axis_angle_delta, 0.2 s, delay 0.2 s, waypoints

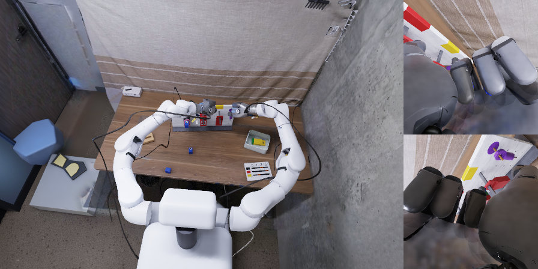R 693 -223 291, 56 -3 -83, -21 -97 -11, 52, tips -27 -133 239, -24 -191 239, -4 -138 138, 19 -142 130, 32 -145 124. L 698 -36 321, 80 14 -58, 21 -98 5, 52, tips -54 138 231, -52 197 232, -18 138 131, 4 142 127, 23 144 123. Camera -184 -41 1394, 54 2 -84, 7 -100 2

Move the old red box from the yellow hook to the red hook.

right position: 0.1 -5.1 -2.3; rotation: 0.15 0.40 -0.90 3.1; gripper: 5.5; thumb: 0.0 0.0 0.0; index: 0.0 0.0 0.0
left position: -0.6 -3.8 -4.1; rotation: 0.38 -0.48 -0.79 3.7; gripper: 5.4; thumb: 0.0 0.0 0.0; index: 0.0 0.0 0.0; ring: 0.0 0.0 0.0; little: 0.0 0.0 0.0
